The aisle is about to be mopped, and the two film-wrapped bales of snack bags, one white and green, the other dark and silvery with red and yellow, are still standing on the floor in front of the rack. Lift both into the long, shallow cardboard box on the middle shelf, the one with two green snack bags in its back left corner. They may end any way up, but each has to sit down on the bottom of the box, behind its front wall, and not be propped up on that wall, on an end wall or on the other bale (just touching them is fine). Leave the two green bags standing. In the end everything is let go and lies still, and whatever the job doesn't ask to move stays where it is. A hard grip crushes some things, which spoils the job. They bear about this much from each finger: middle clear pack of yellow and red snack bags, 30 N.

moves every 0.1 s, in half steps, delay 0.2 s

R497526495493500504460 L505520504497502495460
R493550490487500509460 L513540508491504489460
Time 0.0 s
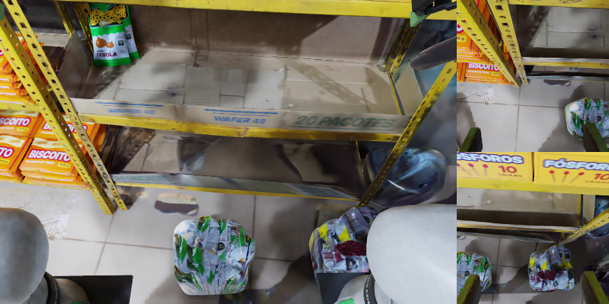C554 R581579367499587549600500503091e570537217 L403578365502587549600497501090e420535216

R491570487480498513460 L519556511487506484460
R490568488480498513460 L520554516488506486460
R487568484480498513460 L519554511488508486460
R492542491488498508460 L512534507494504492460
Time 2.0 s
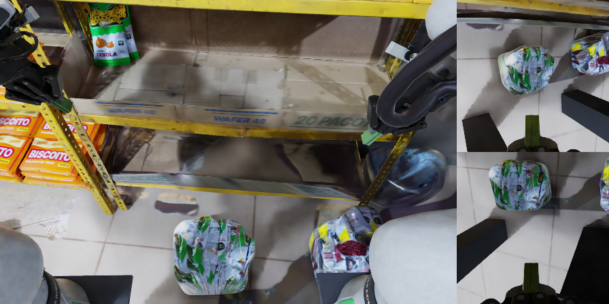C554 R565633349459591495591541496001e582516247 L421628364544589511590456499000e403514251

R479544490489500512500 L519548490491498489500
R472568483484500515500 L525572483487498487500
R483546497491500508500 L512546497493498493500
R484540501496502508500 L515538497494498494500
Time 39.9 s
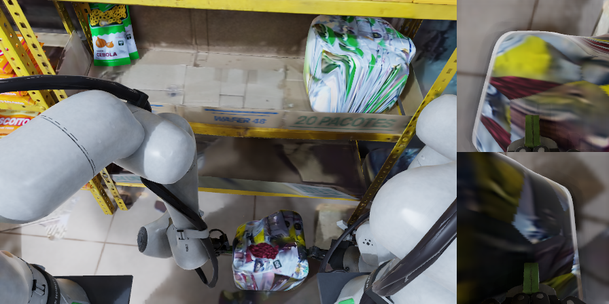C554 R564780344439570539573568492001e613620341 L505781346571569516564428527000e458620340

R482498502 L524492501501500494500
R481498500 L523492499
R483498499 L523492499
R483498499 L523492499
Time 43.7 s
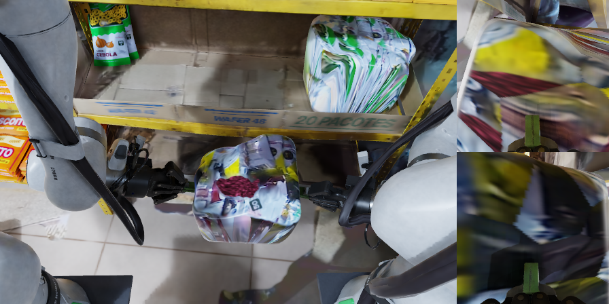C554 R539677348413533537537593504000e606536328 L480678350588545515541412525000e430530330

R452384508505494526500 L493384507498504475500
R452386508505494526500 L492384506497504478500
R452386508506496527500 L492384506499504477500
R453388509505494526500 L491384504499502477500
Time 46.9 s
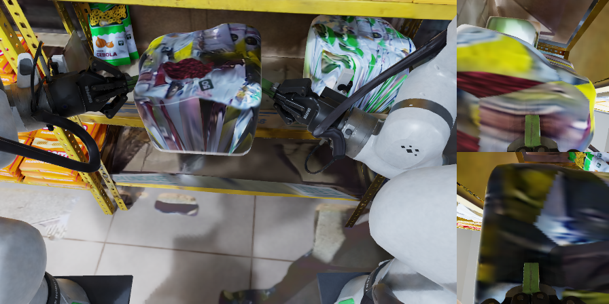C554 R515619377416486552492599513001e576514306 L456620380587511548497404528000e412510288

R466488546506512501500 L516490542501486497500
R467488555506516501500 L521490551502484496500
R466488554506514501500 L522490548503484498500
R465490552505512497500 L522492548503486498500
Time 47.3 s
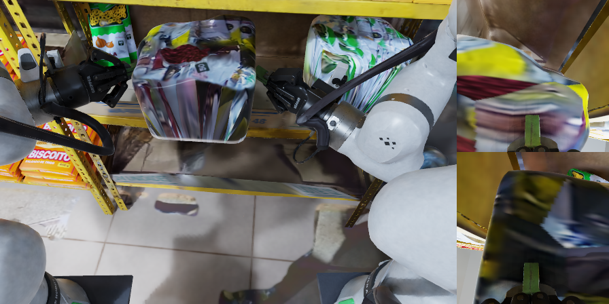C554 R513619385422485560493599515001e575514308 L454619388580511559493404528000e413510289

R467486558505516497500 L524490551503486498500
R463488560505516497500 L522490555502486499500
R461488557505514497500 L521490558502488499500
R463488560505514497500 L523488557502488499500
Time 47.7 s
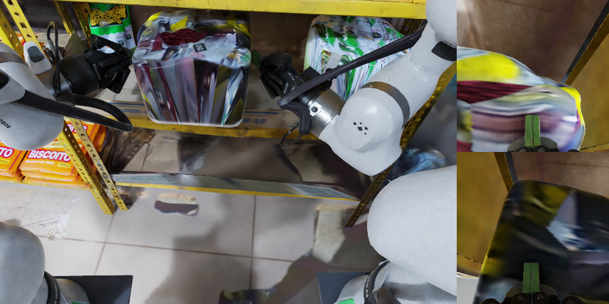C554 R510618399432486572498598517001e573515311 L451619402567511573488404525000e415510292

R463488563504514495500 L524490561503486501500
R460488563504510495500 L520490563503490501500
R461488564504510495500 L522490562503492498500
R463490549504506495500 L524490547503496498500
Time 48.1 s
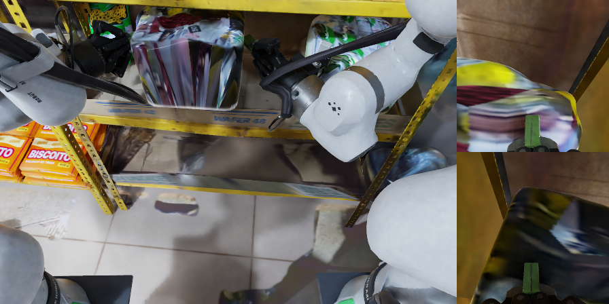C554 R508617412441487579502598518001e572517314 L448618415557512581487404524000e417511297

R468490550504504495500 L530490549502498499500
R473490554505504497500 L535488553502500499500
R470500563504504495500 L531498561503498501500
R466514554503504493500 L527514552503498501500
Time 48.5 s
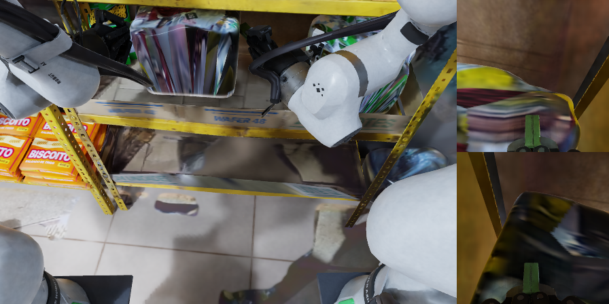C554 R506617422446488583506598518001e573519319 L446618426551512585485404522000e418513303

R466536525504500488500 L528540520503500501500
R465552509503498483500e516538549 L527552504504502502500
R467560500502496482500e518540548 L528558496
R466550503503496483500 L531550499503504501500
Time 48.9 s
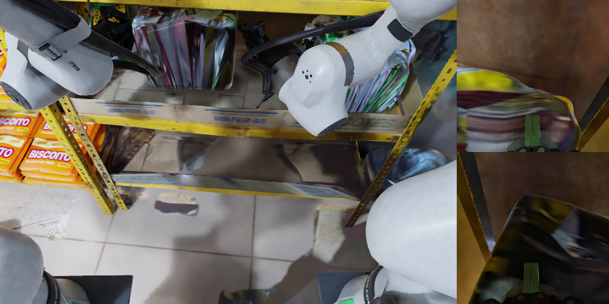C554 R505621431448490585511598518001e575524326 L445623435546513588486403522000e420517311

R471520503503496491500 L533520502502506499500
R473518499501496487500 L533518500503506501500
R473520496503494483500 L534518497504504502500
R472522497503494486500e507516517 L533524495
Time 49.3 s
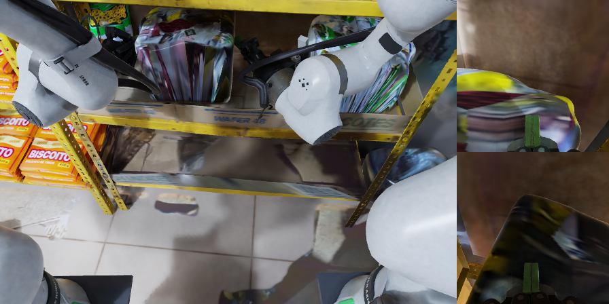C554 R504634431448497585522596518000e579531334 L443636434544515588488403523000e422522321

R474516498502496489500e512516514 L531516496502504503500
R481512496503496486500 L532506493503504505500
R481512493502496484500 L531508492502504506500
R481514493499498488500 L531508492
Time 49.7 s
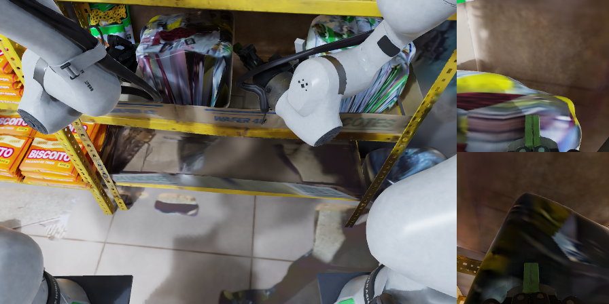C554 R504638431447501585530594518001e580533336 L443641434543516589490403522000e422524323

R488512496499500491500 L526506495501502504500e497500499
R493512497497502492500e508506504 L521506496500500507500e496498498
R497510499499502491500e514506503 L514506496498498508500
R504510502499504491500 L508506497498496508500
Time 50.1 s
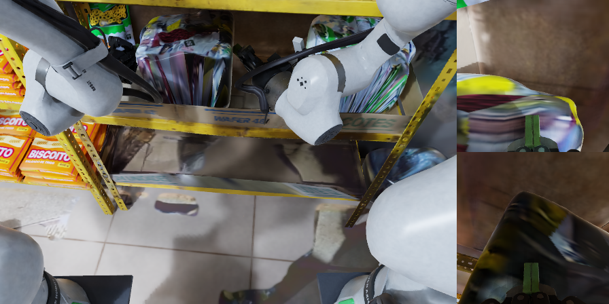C554 R503639430447504585537591518001e580532335 L443642433541517590494402521000e422524323

R505508504500504493500 L505506497498496508500
R506502506499504496500 L505502497
R504500507 L506500498
R504500507 L504500499
